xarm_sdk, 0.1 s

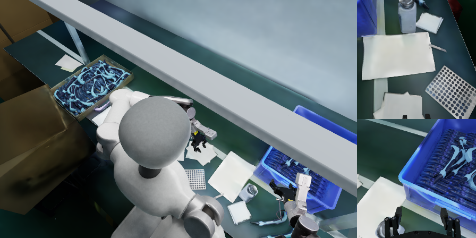R 352 -432 251, 74 32 -59, 39 -92 0, 69. L 335 -27 143, -7 -51 -86, -99 14 -1, 33. Camera -134 -224 1165, 44 34 -83, 61 -80 0
right.set_servo_cartesian([351.7, -432.5, 251.2, -179.5, -53.7, 22.9])
right.set_gripper_position(850)
left.set_servo_cartesian([334.8, -26.9, 142.7, -179.5, -30.8, -98.4])
left.set_gripper_position(404)

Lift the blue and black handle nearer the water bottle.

left.set_servo_cartesian([342.2, -56.2, 196.4, -177.8, -33.1, -97.4])
left.set_gripper_position(507)
